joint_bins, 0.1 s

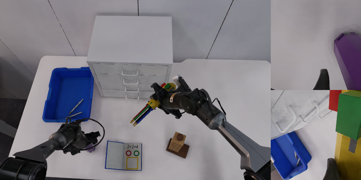R joints 35 92 -75 9 43 71, 340 -47 268, 37 45 -81, -54 -60 -58, 44. L joints -10 89 -30 -1 34 -38, 197 270 82, 0 0 -100, 48 -88 0, 69. Camera 1 7 1014, 46 4 -89, 2 -100 -4

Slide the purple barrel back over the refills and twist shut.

128 128 128 128 128 128 0 128 128 128 128 128 128 180
